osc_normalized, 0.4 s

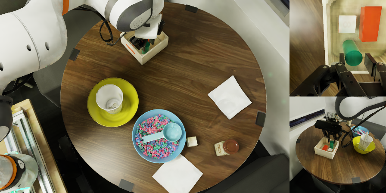R 653 163 66, -1 -1 -100, 97 22 -1, 39. Camera 442 -228 827, 14 27 -95, 89 -46 0

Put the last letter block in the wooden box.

[-0.007, -0.108, 0.283, 0.000, 0.000, 0.000, 0.12]
